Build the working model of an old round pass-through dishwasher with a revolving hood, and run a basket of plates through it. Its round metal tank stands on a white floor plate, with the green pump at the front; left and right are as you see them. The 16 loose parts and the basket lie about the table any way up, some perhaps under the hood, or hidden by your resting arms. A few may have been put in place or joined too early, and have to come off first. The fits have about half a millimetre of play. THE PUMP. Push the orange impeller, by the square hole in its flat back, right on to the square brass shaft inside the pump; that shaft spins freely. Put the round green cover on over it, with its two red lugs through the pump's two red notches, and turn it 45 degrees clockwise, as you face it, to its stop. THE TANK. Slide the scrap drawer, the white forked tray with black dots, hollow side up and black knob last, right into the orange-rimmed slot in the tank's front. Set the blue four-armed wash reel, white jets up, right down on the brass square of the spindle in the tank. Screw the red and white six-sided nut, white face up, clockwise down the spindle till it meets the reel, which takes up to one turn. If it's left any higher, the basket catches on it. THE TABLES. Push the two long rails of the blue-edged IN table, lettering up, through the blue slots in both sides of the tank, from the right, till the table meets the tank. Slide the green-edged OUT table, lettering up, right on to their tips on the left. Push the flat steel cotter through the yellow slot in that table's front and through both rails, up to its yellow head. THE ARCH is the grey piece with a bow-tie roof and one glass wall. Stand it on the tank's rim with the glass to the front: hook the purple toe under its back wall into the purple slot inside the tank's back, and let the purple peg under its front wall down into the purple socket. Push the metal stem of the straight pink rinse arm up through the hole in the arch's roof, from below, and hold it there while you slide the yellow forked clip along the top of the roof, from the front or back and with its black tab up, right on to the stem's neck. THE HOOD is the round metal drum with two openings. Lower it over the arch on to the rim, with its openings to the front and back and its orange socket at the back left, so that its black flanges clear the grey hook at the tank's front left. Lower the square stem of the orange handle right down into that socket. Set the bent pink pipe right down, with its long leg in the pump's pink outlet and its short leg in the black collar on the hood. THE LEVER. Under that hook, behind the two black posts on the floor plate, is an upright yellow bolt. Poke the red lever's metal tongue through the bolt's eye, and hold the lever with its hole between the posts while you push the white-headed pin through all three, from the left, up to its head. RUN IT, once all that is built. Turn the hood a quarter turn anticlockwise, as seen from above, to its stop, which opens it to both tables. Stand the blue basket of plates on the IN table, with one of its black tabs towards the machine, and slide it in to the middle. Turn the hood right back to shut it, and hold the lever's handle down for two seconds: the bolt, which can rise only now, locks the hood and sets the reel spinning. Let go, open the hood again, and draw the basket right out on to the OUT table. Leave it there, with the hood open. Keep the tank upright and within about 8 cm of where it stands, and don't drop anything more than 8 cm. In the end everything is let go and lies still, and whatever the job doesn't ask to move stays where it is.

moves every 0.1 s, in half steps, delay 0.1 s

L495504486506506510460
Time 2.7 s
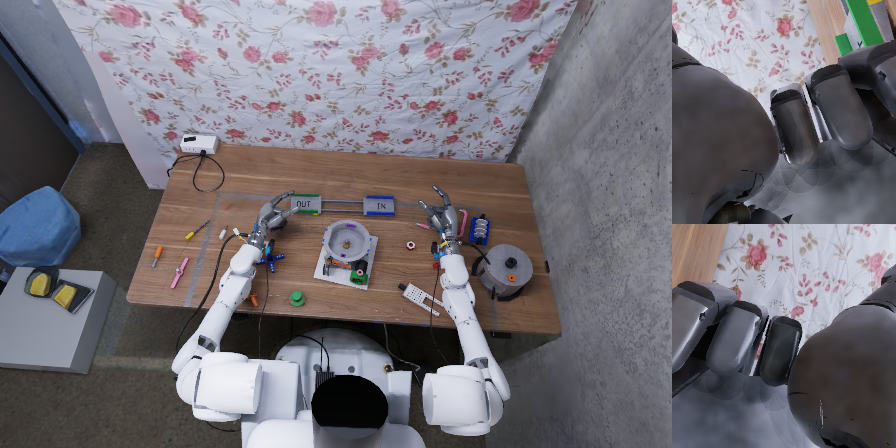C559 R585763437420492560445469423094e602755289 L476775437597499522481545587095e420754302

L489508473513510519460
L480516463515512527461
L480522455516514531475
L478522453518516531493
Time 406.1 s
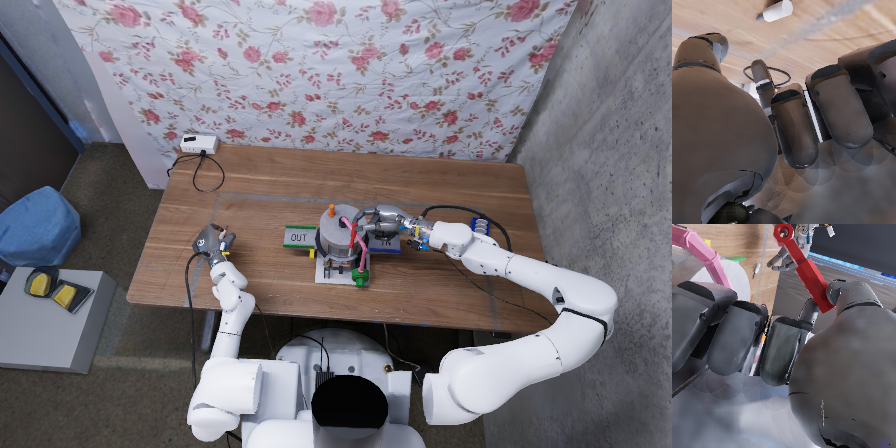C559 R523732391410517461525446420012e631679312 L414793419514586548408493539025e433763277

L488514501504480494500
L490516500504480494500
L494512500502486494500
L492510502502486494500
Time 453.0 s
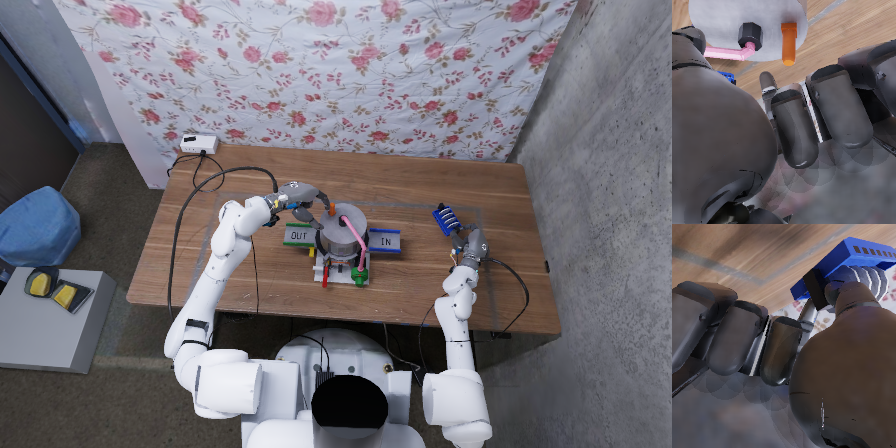C559 R612780417474571565408501462009e590762271 L498741404527596492523501597057e416745315

R464486494500478500493 L532486533501492516500
R466486494500478500493 L527502527505492518500
R443484491498468502493e543478484 L522522537507486528500e510460552
R462484494500478500493 L525514521503494518500e502462540
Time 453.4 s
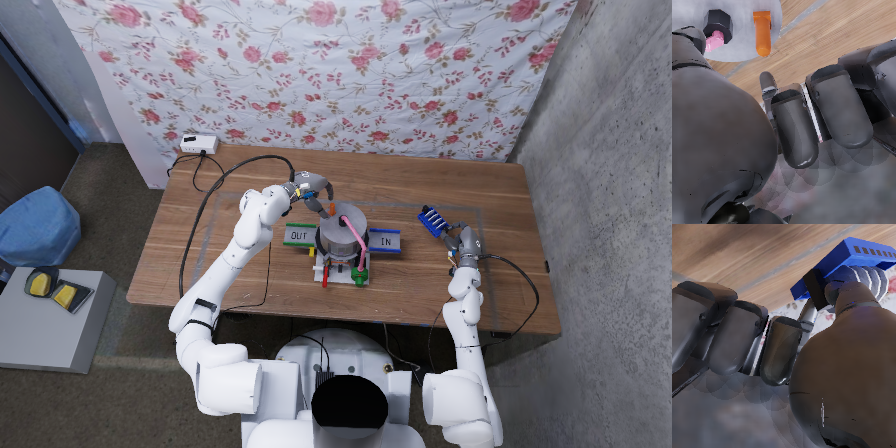C559 R602778415460572557418499443009e596759267 L502742413513599495512503599057e419739326

R464486494500476498493 L517516517505496516500
R441486491498466502493 L509522528507490520500
R466490494498478500493 L513518513505494514500
R472494495500478500493 L512504501e493480512
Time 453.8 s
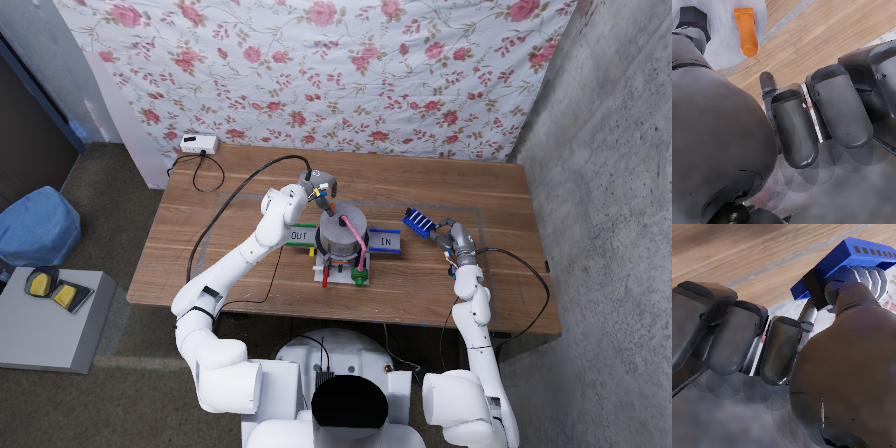C559 R592775414449572548430499428009e603755266 L504746417500600499506501600057e421734333

R454494492500468500493 Le484478509
R452496492500464500493 L498494502
R454496494500462500493
R458500496502462500493
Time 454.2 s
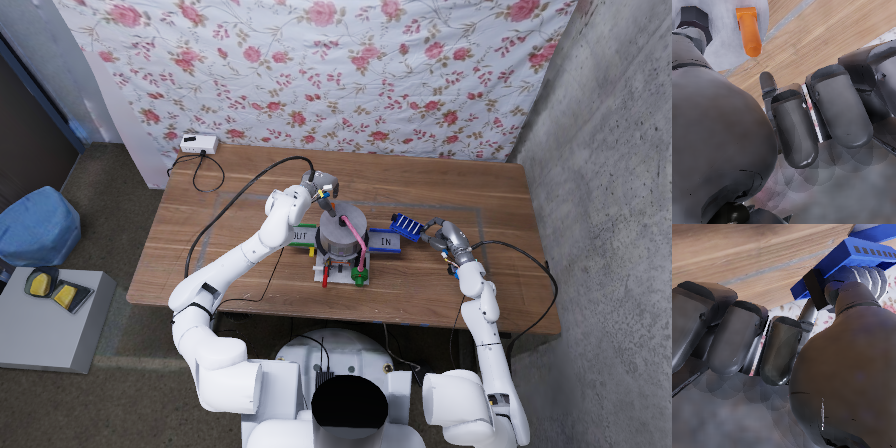C559 R581774412439572534449498414009e608752268 L505746417499600500506500600057e420731334

R462504496502464500493
R478506499500478500493 Le488484505
R482502501502482500493 Le486482507
R476500499502478502493
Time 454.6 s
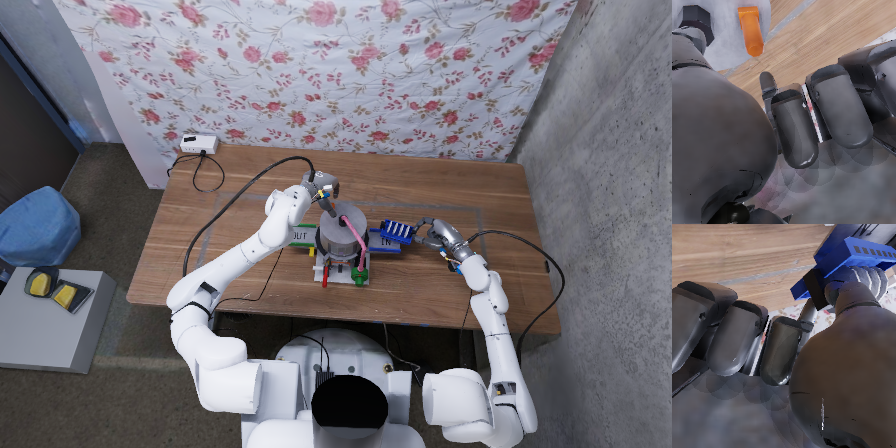C559 R574775410433572520469498405009e612749274 L505746417499600500506500600057e419730335

R478502499500480502493
R486502503500486500493
R486500501502488500493
R486498501502488500493
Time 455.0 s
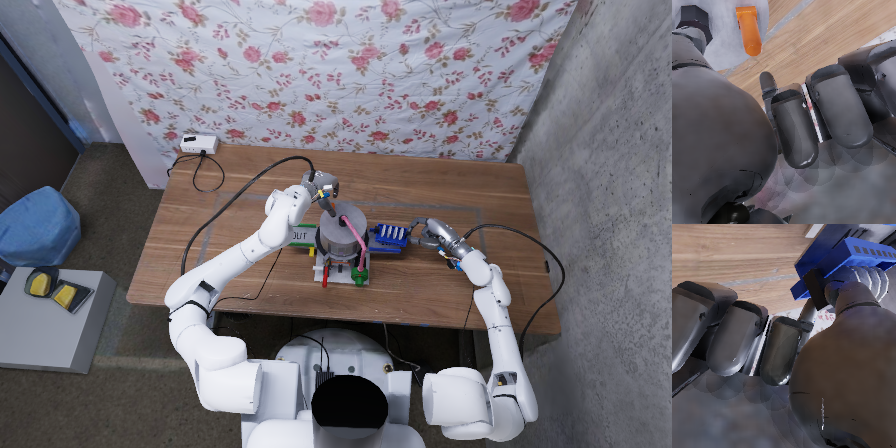C559 R570776409431571512482499402009e613748279 L505746417499600500506500600057e418729335

R486500501500488500493 Le490486504
R488498501502488502493 Le488484505
R488498501502488502493
R494500502
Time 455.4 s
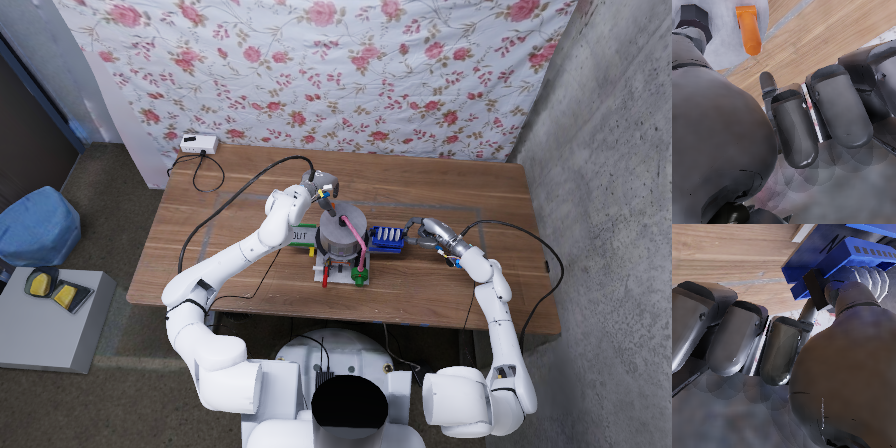C559 R567776409430571506491499400009e614747283 L505746417499600500506500600057e417727336

R498498504
R500496502
R500496502
R500496502
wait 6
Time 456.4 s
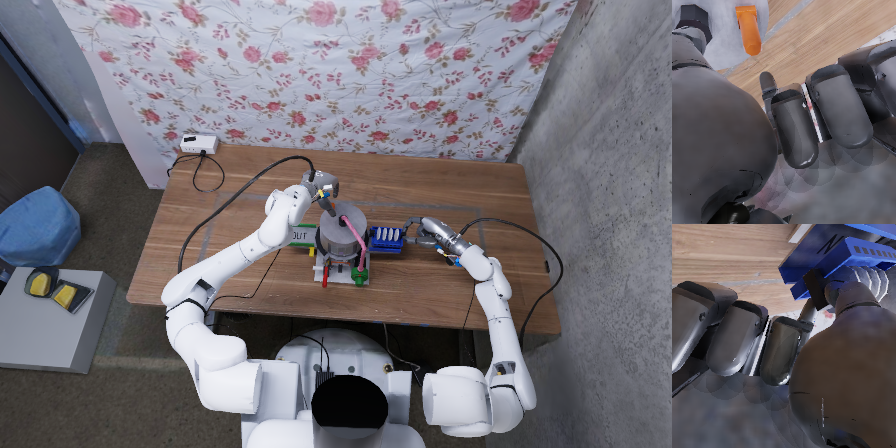C559 R567776409430571505493499400009e614747285 L505746417499600500506500600057e417727336

L500520500
L500540498498502498500
L498558494
L494560494
L494546492
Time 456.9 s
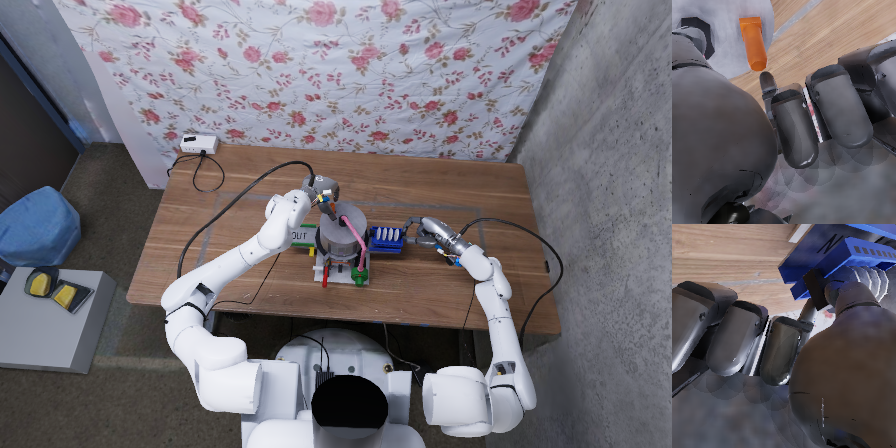C559 R566776409430571505493499400009e614747285 L506752417500600500507500600057e416730333

L493538486
L487520485
L483510479
L481504481
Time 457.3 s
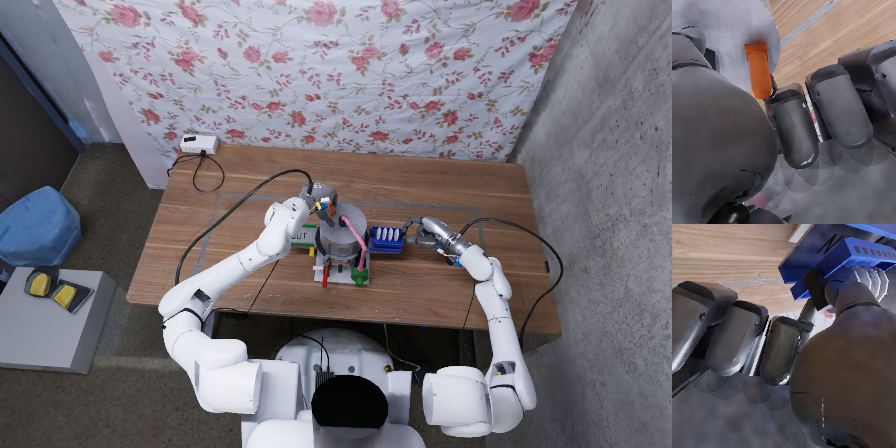C559 R567776409430571505493499400009e614747285 L504757415500600500507500600057e414732330

L485506481
L487506485
L492506490
L493506488
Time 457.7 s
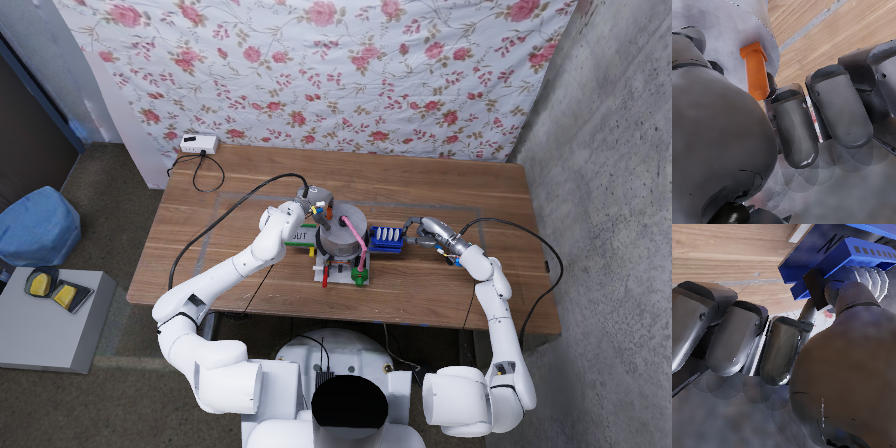C559 R567776409430571505493499400009e614747285 L501757412500600500507500600057e411732327

L493504486
L493506484
L493506484
L496506490
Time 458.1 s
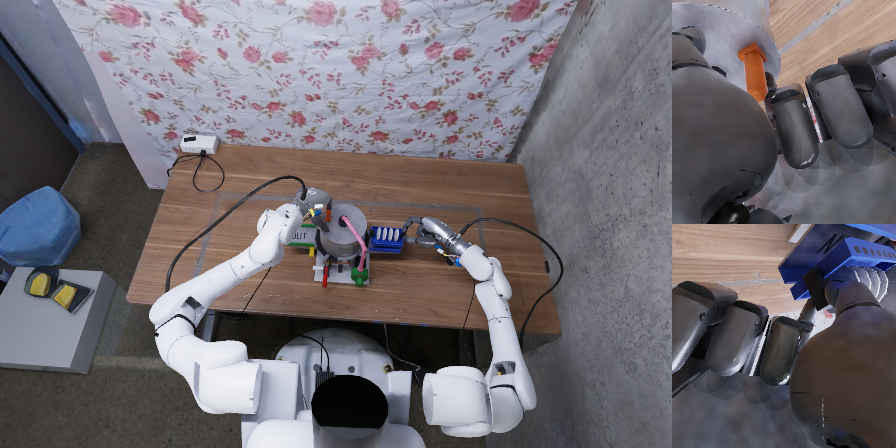C559 R567776409430571505493499400009e614747285 L500757410500600500507500600057e410732325

L498506494
L500506496
L500506496
L500506496
L500506496
L500506496
L500504496
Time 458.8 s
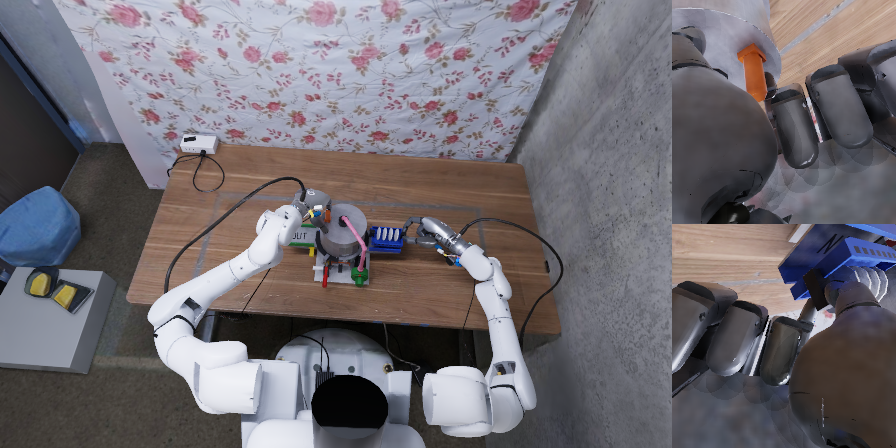C559 R567776409430571505493499400009e614747285 L500757409500600500507500600057e409732325

L500504498
hold
hold
L497500488
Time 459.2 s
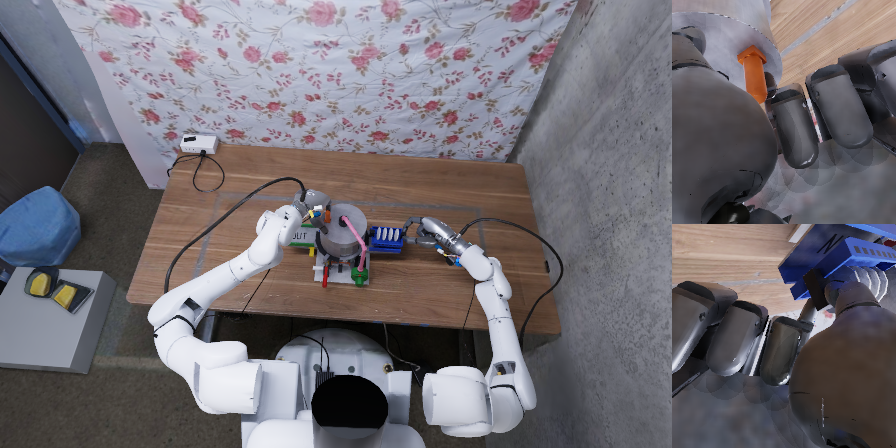C559 R567776409430571505493499400009e614747285 L500758409500600500507500600057e409732325

L495500478
L497500476500500502500
L497500480
L499500482
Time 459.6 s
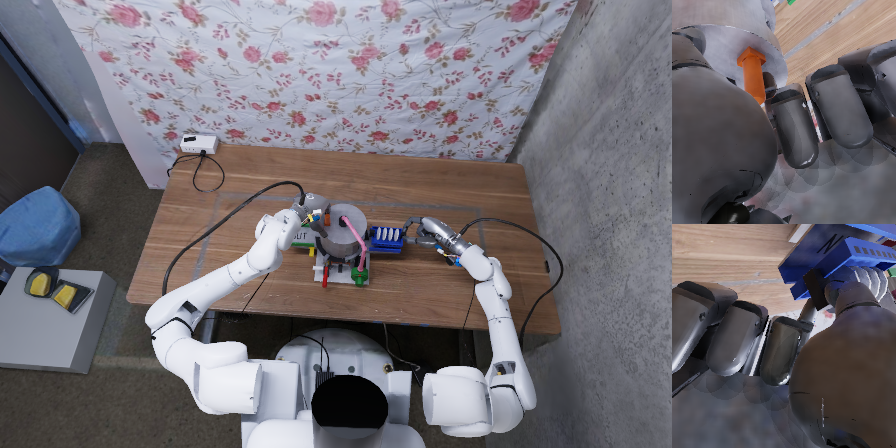C559 R567776409430571505493499400009e614747285 L499758406499600499507501600057e408732323

L499500484
L501500486
L501500486
L501500488
